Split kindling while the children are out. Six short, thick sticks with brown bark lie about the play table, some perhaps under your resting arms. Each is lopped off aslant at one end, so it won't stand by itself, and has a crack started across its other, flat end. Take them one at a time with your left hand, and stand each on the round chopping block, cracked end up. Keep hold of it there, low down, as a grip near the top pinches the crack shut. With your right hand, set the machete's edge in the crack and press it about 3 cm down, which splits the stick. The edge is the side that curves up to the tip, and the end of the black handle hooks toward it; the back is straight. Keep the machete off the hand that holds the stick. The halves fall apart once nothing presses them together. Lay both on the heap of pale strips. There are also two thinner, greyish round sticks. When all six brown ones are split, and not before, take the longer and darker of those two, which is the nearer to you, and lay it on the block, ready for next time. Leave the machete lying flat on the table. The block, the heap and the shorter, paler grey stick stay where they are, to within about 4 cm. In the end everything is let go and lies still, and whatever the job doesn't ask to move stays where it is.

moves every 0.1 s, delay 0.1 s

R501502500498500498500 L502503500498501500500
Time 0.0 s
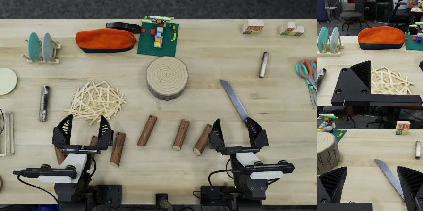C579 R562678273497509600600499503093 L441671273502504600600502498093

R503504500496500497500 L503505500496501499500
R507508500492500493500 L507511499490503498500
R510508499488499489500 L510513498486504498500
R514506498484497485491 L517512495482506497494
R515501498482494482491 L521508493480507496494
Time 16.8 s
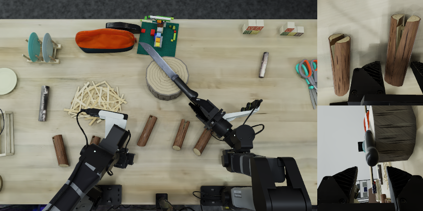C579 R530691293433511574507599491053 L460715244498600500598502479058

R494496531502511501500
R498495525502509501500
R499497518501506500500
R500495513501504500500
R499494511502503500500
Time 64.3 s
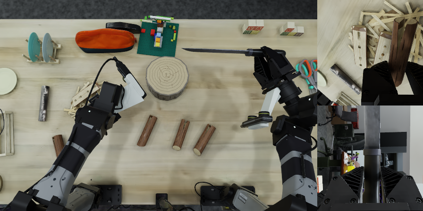C579 R571649317449499586501400500028 L448701289471590532554543428030

hold
L500504500
L500508500
L500514500
L500519499
L500519498
L500519497
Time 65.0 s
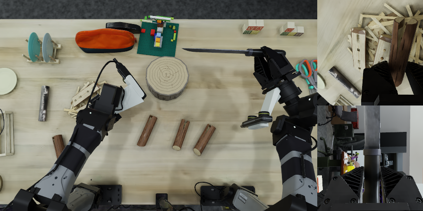C579 R571649317449499586501400500028 L448704289472589534554545429030

L500515498497499500490
L500513498496499500490
L500511497496500500531
L500510498497500500531
L501510498497500500523
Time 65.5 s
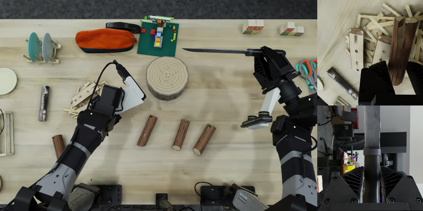C579 R571649317449499586501400500028 L448706289471589535555545429048

L501510497497500500500
L501509497497500500500
L501506498
L502500499
L502495499
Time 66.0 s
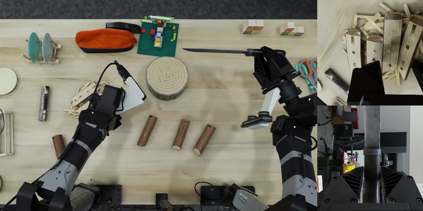C579 R571649317449499586501400500028 L448708289471590532554543428060

L503487498
L504479497
L504466498502497498500
L502453501504493496500
L495450496505484493500
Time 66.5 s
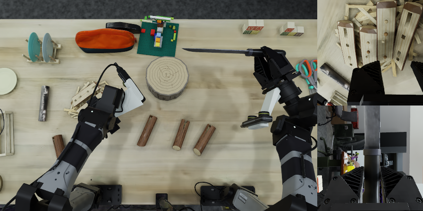C579 R571649317449499586501400500028 L446706283468592524554538425060

L489452491505476490500
L479464482504467487500
L473472477504462486500
L470480471504459485500
L469484469504459485500
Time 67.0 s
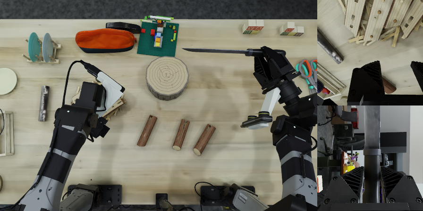C579 R571649317449499586501400500028 L436695273471595508580529448060

L468492465504459485500
L468499461503459484500
L470509458501461484500
L472514459502464485500
L477518464503471487500
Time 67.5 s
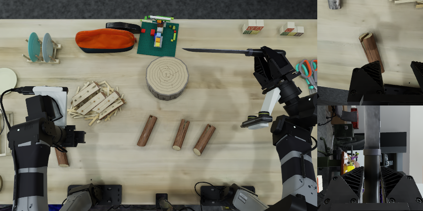C579 R571649317449499586501400500028 L417696256486599495599514504060

L479518471504476490500
L486514482505486493500
L492511489504494495500
L499505496503500497500
L501500500503502498500
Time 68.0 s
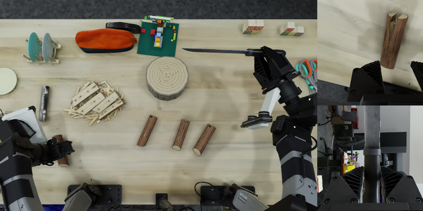C579 R571649317449499586501400500028 L407704244499600494594503534060

L502498502503502499500
L502498503
L502498503
L502498502
L502498502
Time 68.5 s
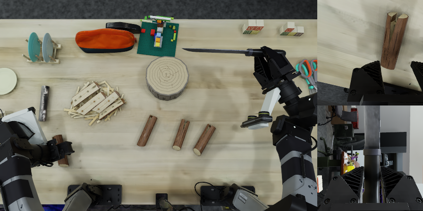C579 R571649317449499586501400500028 L407704244500600495594502533060

L501498502
L500498501
hold
hold
hold
